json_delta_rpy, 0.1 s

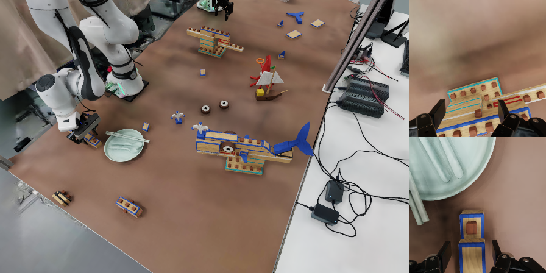R 70 -900 33, -1 2 -100, -2 -100 -2, 60. L 261 87 197, -2 0 -100, 97 -25 -2, 74. Camera 838 -1160 901, -28 50 -82, 88 48 -1

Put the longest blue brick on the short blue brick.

{"right": {"position": {"x": 0.0, "y": 0.1, "z": -2.6}, "grip": 0.68}}
